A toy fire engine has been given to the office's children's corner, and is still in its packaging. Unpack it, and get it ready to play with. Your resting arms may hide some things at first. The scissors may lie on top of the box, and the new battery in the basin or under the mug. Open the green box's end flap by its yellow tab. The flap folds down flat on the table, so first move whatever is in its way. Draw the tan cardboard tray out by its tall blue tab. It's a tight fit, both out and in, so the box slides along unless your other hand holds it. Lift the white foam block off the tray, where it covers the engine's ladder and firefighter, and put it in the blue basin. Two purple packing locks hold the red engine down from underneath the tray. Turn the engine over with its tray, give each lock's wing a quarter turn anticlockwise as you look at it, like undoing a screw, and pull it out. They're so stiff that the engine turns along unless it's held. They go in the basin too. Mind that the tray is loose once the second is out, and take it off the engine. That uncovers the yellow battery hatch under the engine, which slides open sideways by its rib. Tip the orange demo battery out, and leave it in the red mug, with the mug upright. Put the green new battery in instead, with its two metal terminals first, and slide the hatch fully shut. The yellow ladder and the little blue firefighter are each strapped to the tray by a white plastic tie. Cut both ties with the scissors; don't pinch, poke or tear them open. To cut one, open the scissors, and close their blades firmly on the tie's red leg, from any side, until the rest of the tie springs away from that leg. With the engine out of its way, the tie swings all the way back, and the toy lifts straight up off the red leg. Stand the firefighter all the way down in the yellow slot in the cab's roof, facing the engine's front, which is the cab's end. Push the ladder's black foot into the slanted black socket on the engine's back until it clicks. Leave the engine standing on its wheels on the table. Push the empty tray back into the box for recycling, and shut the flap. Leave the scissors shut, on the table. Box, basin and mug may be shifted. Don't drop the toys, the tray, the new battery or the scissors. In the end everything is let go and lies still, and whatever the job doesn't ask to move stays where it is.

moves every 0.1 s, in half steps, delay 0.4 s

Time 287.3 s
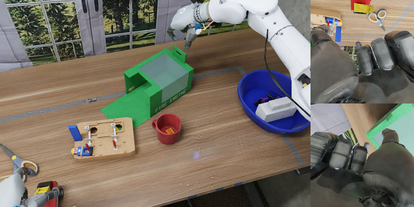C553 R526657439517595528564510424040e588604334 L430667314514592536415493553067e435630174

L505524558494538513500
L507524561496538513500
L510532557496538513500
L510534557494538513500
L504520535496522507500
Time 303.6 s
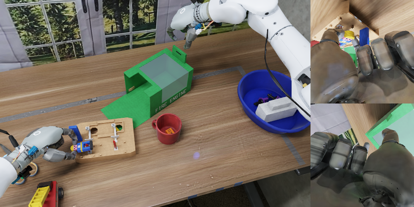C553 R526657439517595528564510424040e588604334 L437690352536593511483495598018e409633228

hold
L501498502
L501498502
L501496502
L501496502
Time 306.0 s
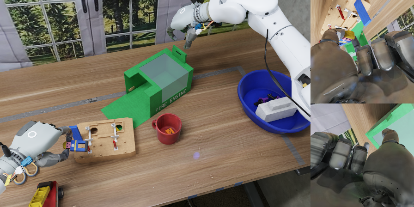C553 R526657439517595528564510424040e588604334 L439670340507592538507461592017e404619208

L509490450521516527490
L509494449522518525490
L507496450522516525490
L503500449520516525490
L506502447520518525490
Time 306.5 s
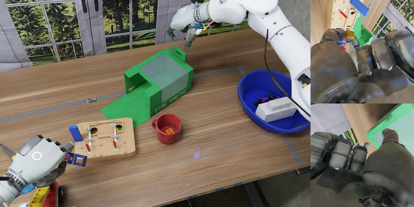C553 R526657439517595528564510424040e588604334 L441668330491584554529450582017e408618196

L502504446519518527490
L502506446519516527490
L501508448521516527490
L501510448520518525490
L497512447518518524490
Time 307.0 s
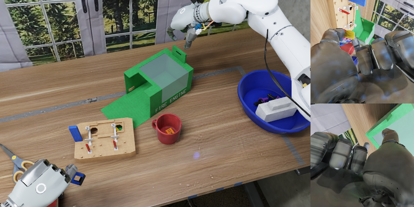C553 R526657439517595528564510424040e588604334 L442667318483568571554446565016e415617184

L493512448519518527490
L490514449517516528490
L486518450517516528490
L483516453516516530490e499460483
L479516454514516529490e489452488
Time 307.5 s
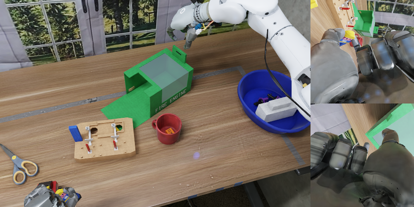C553 R526657439517595528564510424040e588604334 L442669306481549585576452544016e422614174

L477518453512518531490
L472516456509518532490
L468508467508514530490e484460499
L468502476507512525490e475452507
L473506477504512522490
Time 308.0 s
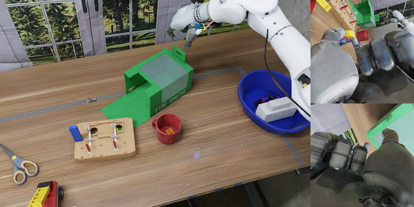C553 R526657439517595528564510424040e588604334 L438672295485530594592470524016e424607168

L476506482501508517490
L480500490502506515490e480464511
L481498494502504513490e474454515
L485502489498506512490
L483504488498506512490
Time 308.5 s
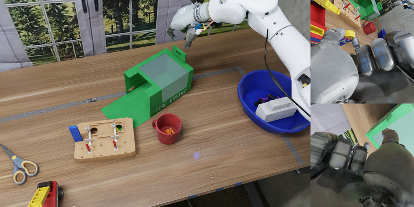C553 R526657439517595528564510424040e588604334 L432674288492521597599492510016e421599168

L483500493500504513490
L489500497500502506490e480464517
L494498498e480466517
L497504495
L495506494
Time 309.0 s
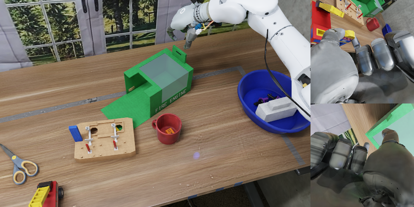C553 R526657439517595528564510424040e588604334 L428673286494519598600502505016e418593170

hold
hold
hold
hold
hold
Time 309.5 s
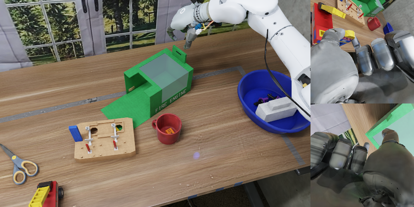C553 R526657439517595528564510424040e588604334 L427673286494519598600504505016e416590172

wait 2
L497506516504500499490
L493512531509502499490
L488514538511502497490
L488512534509500497490e470508545
L492510527507500498490e473498540
L495514515
L495516509502500499490
L496510513
L497508510
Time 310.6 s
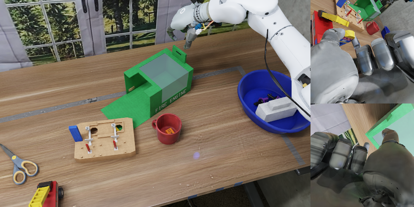C553 R526657439517595528564510424040e588604334 L425675293496512599600501504016e411593179

L498508506
L499512504
L499512504
L499508502
hold
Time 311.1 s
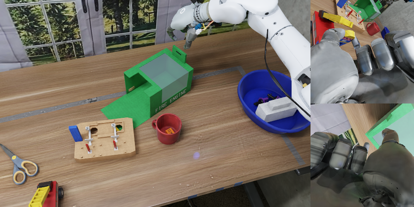C553 R526657439517595528564510424040e588604334 L425678295496511599600501504016e408594184

hold
L499498504
L499498504
hold
hold
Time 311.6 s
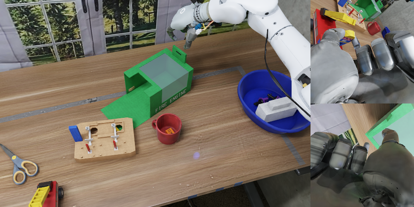C553 R526657439517595528564510424040e588604334 L425680296496511599600500504016e408595185

L498504501502500499490
L498508501
L498512499502500499490
L499510502503500497490
L500508500
L498506499e504510495
L499506498e505508491
L499506498
L499506498
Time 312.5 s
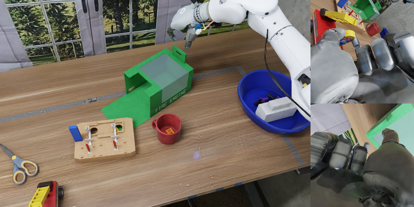C553 R526657439517595528564510424040e588604334 L425681296497508600600499503016e407596187

L499506498
L499506498
L499504498
L499504498
L499506498
L499506498
L499504498
L499504498
L497502497501498498490
L497498497
L497500495
L500500494
L500502494
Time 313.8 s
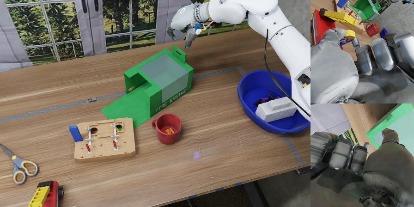C553 R526657439517595528564510424040e588604334 L425681297497507600600498503015e407598187

L501504496499502498490
L501506498
L500506500498500499490e503508497
Le504508493
hold
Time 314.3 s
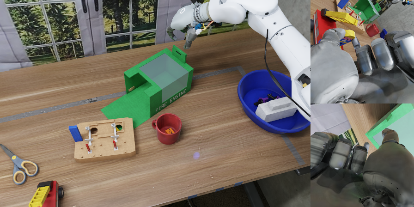C553 R526657439517595528564510424040e588604334 L424681296496507600600497504015e407598186

L504498501
L504496501
hold
hold
hold
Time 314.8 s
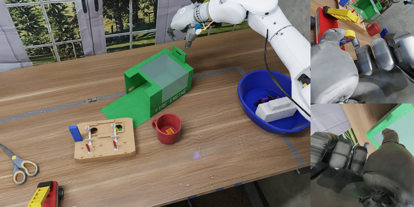C553 R526657439517595528564510424040e588604334 L424683296496509600600497504015e408599186

L501498504492500498490
L500500508483502495490
L500500513478502496490
L500500513478502496490
L501498511482502497490
L501500511486502498490
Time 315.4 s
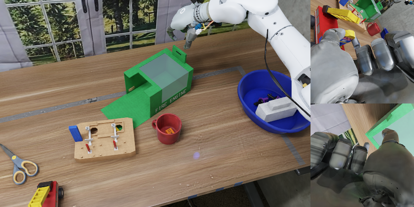C553 R526657439517595528564510424040e588604334 L424683296496513599600496505015e407598187

L500504506492500498490
L501508504
L500512500
L500514500
L500508500
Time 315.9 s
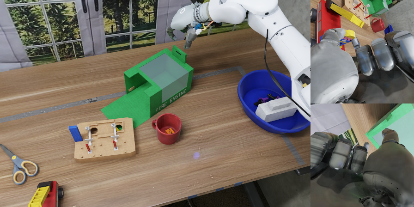C553 R526657439517595528564510424040e588604334 L424683298498528596600493504015e405595190

L498506499
L499506498
L499506498
L499506498
L499506498
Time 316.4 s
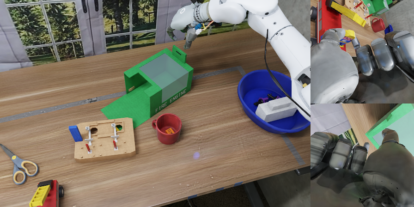C553 R526657439517595528564510424040e588604334 L424685299498528596600492504015e405595191

L499506498
L499506498
L499506498
L499506498
L499506498
L499506498
L499506498
R500500500501500498540 L498502499498500501526
R500500500501500498540 L498500501498500501526
R498500499500500500531 L498500499500500500519
R498500499500500500514 L493510496498498501505
R498500499500500500507 L494502477
L497492461
L505480449498498499500
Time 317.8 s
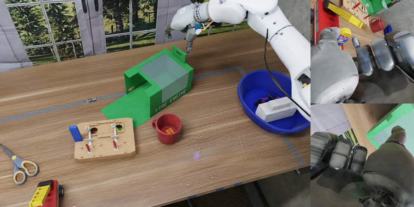C553 R526657439518594528565510424081e588604334 L425683300499527596600492503033e405595191

L510470453499496498500
L531490474494482492500
L549510496491472487500e511478478
L565516507491468483500e505482489
L565520505489468482500
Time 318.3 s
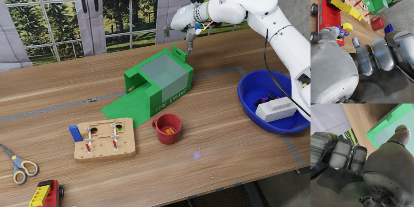C553 R526657439518594528564510424090e588604334 L425682292497529596600493505035e408593185

L562512508489468480500
L557506513492468479500
L549498517492470477500
L546494520494470477500
L539486529497470476500
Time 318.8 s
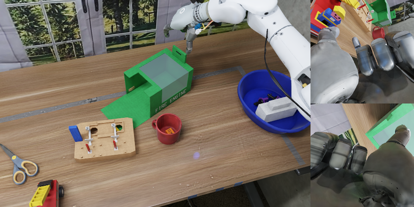C553 R526657439518594528564510424090e588604334 L435684293476537590593483532035e411590179

L537484530496472474500
L529478534496474474500
L526472537497474474500
L519468541498474472500e503528503
L516466545499474470500e503532503
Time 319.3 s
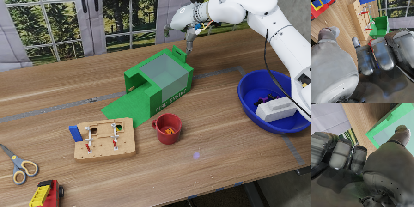C553 R526657439518594528564510424090e588604334 L444683298460549577575469558035e411593179

L506462550499476470500
L503458551501478469500
L498456556501480469500
L493460556499480468500
L488458561499482468500e493532523
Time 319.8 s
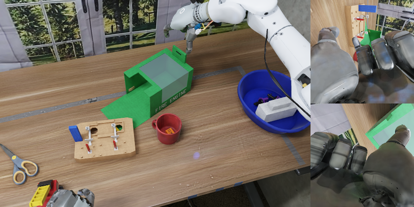C553 R526657439518594528564510424090e588604334 L448677308457564563546456577035e411599181

L485458562498484466500e495534524
L480460565498486466500
L473466569498486466500
L469476568495490467500
L468480570493492467500e485526550
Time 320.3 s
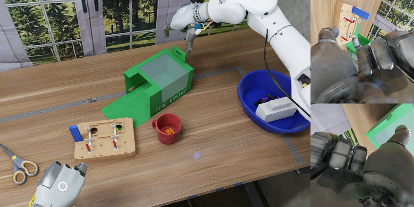C553 R526657439518594528564510424090e588604334 L447669320466577555520449584035e409603186

L464488571492494466500e484530554
L463492572490494465500
L459502573487498467500
L461512572487500469500e483526576
L459528567483502472500e496558574
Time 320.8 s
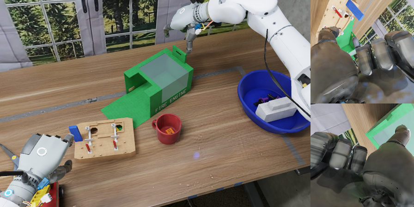C553 R526657439518594528564510424090e588604334 L442664335488588546495453588035e405609197

L469532568482504469500
L477514549489502482500
L478520546488502484500
L483534541485504481500e514548569
L479538542484504483500
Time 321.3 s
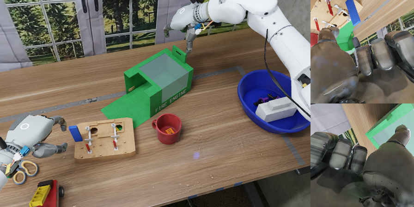C553 R526657439518594528564510424090e588604334 L435669350516593532483470594035e401615213

L485526535490504486500
L487520529493502489500
L489522522492502491500
L492518519494502494500
L493512517495500496500
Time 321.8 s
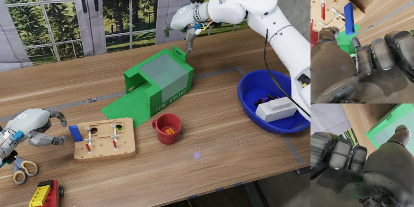C553 R526657439518594528564510424090e588604334 L430677360532593519484486598035e404626230

L494510513495500494500
L495510511495502494500
L495512511495502496500
L497510511495500496500
L497506510
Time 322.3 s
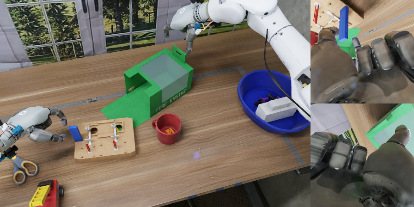C553 R526657439518594528565510424090e588604334 L429681363537592513485492599035e406629239

L498502506
hold
hold
hold
hold
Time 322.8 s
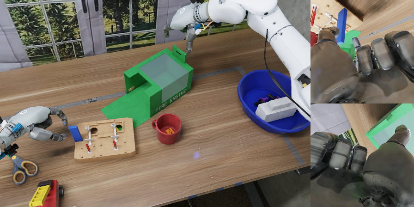C553 R526657439518594528565510424090e588604334 L428684365539591509485496599035e407630244

R505526506 L510524501500500500493
R507548511 L520542502500500500493
R512552510 L523546501
R510542507 L517538499
R508530509498500499500 L513532500
R506526506 L512526502
R506518506 L508520500
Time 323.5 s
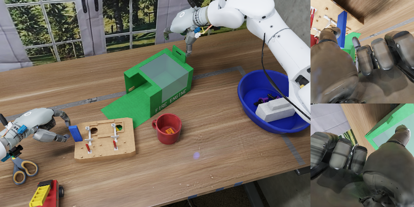C553 R526662440517594528565511424090e586605335 L430688366539591510485496599031e408631246

R506514506 L506516500
R505512506 L506514502
R506512506 L506514502
R507514504 L506514502
R505512504 L506512502
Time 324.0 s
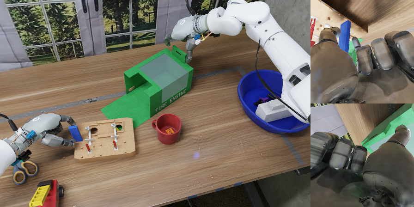C553 R527670441518595527565510424090e582604335 L433695366540591509485496599031e411634247

R503508503 L504508501
hold
R503498503
hold
hold
